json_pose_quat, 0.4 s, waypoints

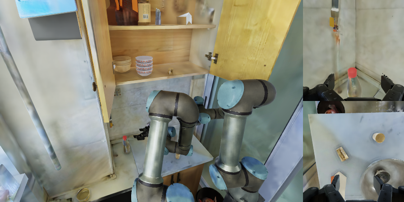R 528 -193 256, 21 0 -98, 4 100 1, 66. L 618 230 257, 66 65 -37, 70 -72 -3, 87. Camera -269 436 1055, 82 -31 -49, -35 -94 0
{"right": {"position": [0.528, -0.193, 0.256], "rotation": [0.106, 0.021, 0.994, 0.004], "gripper": 0.066}, "left": {"position": [0.618, 0.230, 0.257], "rotation": [0.221, -0.771, -0.304, -0.514], "gripper": 0.087}}

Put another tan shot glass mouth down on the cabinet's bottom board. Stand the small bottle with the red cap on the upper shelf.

{"right": {"position": [0.545, -0.229, 0.120], "rotation": [0.015, -0.186, 0.979, -0.081]}, "left": {"position": [0.651, 0.259, 0.122], "rotation": [0.262, -0.731, -0.357, -0.519]}}
